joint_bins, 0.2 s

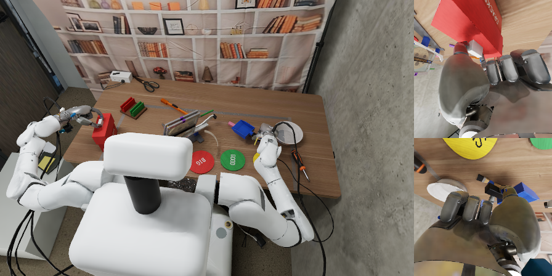R joints -72 -44 -1 -126 -36 -43 27, 525 -324 97, 18 21 -96, -78 63 -1, 18, tips -61 -152 229, -58 -179 229, -31 -148 132, -10 -150 128, 9 -157 121. L joints 75 61 -23 -73 2 -38 -31, 474 491 162, 8 -42 -91, 98 18 1, 33, tips -60 149 218, -60 195 219, -28 156 122, -8 158 118, 12 163 109. Camera -287 -155 1106, 61 7 -79, 11 -99 0

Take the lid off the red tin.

138 130 115 138 127 138 124 0 128 128 128 128 128 128 128 128 128 128 128 128 128 128 128 133 130 121 122 123 133 123 0 128 128 128 128 128 128 128 128 128 128 128 128 128 128 128
